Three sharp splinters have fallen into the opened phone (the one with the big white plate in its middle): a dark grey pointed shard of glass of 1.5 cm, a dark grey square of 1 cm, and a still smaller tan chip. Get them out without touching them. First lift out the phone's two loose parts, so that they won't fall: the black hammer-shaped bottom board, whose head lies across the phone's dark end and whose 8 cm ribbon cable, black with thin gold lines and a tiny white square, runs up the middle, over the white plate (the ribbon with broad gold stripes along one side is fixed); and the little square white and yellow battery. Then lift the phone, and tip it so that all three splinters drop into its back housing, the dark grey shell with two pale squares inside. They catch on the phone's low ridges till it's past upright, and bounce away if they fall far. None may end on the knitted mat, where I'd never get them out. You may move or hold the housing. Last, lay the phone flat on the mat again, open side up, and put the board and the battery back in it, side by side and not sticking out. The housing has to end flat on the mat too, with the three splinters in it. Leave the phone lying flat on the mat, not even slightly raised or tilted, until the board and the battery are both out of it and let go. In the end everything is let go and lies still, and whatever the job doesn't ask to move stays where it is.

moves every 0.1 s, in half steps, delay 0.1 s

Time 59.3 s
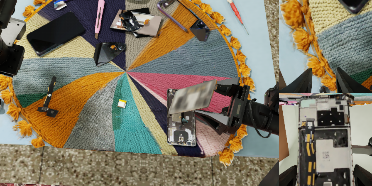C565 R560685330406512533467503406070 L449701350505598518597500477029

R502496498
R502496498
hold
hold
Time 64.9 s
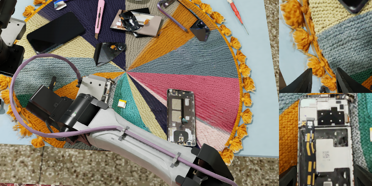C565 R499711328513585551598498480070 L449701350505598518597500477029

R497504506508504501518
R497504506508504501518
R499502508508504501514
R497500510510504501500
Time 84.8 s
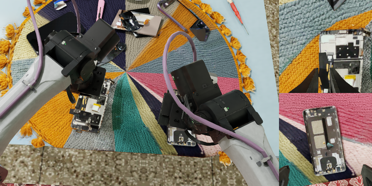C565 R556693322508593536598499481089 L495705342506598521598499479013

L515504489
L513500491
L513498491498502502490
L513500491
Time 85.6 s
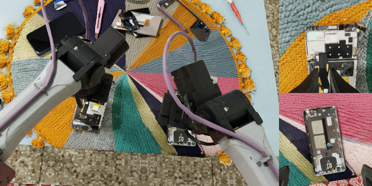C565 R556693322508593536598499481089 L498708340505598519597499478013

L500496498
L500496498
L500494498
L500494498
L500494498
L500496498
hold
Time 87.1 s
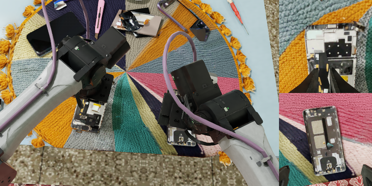C565 R556693322508593536598499481089 L498707340505598519597500478013

L500524502
L500518502
L502508504
L502502504
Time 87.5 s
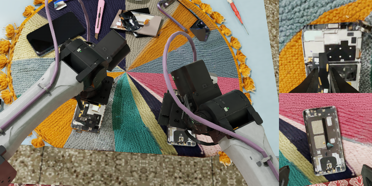C565 R556693322508593536598499481089 L498711340503598518597501478013

L500502502500498498514
L498502500500498498511
L498502500500498498509
hold
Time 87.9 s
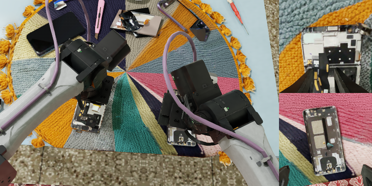C565 R556693322508593536598499481089 L498711340504598519598501478024

hold
hold
L498488496498500502500
L495476491496500504500
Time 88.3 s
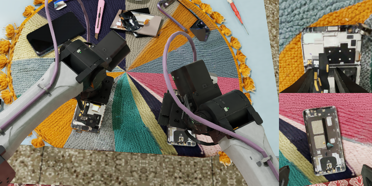C565 R556693322508593536598499481089 L498711340504598519598500478024

L498460496498500500507
L504452502502500498507
L502436502511500491534
L502420500519500486530
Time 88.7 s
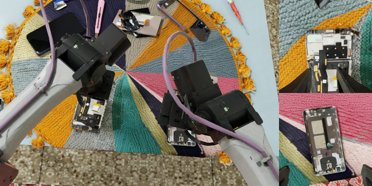C565 R556693322508593536598499481089 L500703342507597523598498478044

L495430493517500488540
L496422496520500484530
L500434500517500486519
L502456504513500491500
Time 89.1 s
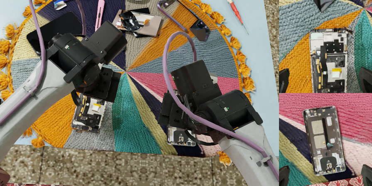C565 R556693322508593536598499481089 L498697340511596527598495478089

L503472506509502495500
L504480504506502497500
L504480504506502497500
L504480504506502497500
L502482504504500496500
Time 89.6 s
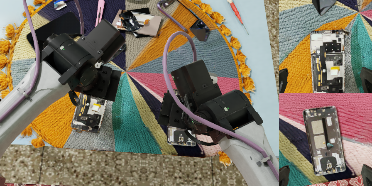C565 R556693322508593536598499481089 L498696340512595528597494478089

L502482502
L502482502
L500486500
L498494498
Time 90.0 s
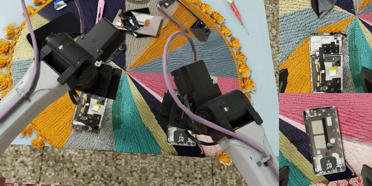C565 R556693322508593536598499481089 L499694341514594530597493478089

L496498498
L496498498
L496498498
hold
hold
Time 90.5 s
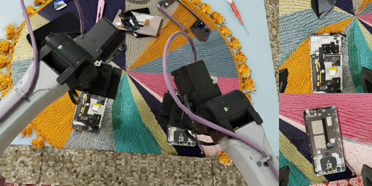C565 R556693322508593536598499481089 L499693341513594530597493478089

hold
hold
hold
hold
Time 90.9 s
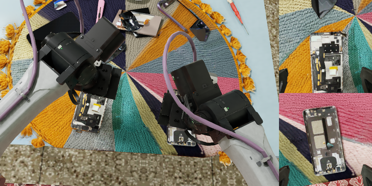C565 R556693322508593536598499481089 L499693341513595530597493478089

hold
hold
hold
hold
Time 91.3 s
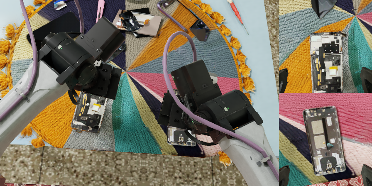C565 R556693322508593536598499481089 L499693341513595530597493478089

hold
hold
hold
hold
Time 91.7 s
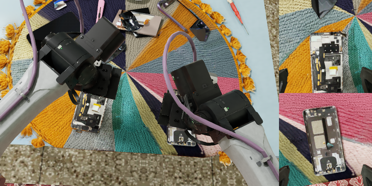C565 R556693322508593536598499481089 L499693341513595530597493478089

done
